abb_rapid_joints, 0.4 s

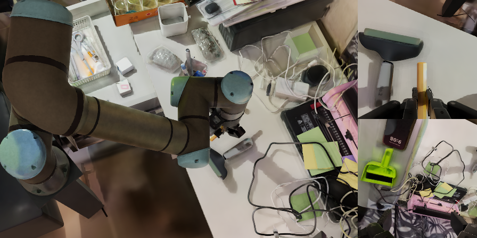R joints 44 -126 110 -95 -70 -41, 378 -368 433, 47 1 -88, 0 100 1, 88. L joints 48 -71 111 -130 -91 -43, 481 49 66, -2 0 -100, -3 100 0, 14. Camera 115 -175 1371, 21 24 -95, 76 -65 0
T_ROB_R: MoveAbsJ [44.3,-126.0,109.9,-94.8,-70.0,-41.0], vmax, fine, tool0;
T_ROB_R: g_MoveTo 87.6;
T_ROB_L: MoveAbsJ [48.5,-71.5,111.3,-129.5,-91.4,-42.8], vmax, fine, tool0;
T_ROB_L: g_MoveTo 14.4;

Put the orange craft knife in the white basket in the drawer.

T_ROB_L: MoveAbsJ [51.3,-84.6,130.2,-135.6,-91.2,-53.9], vmax, fine, tool0;
T_ROB_L: g_MoveTo 0.3;
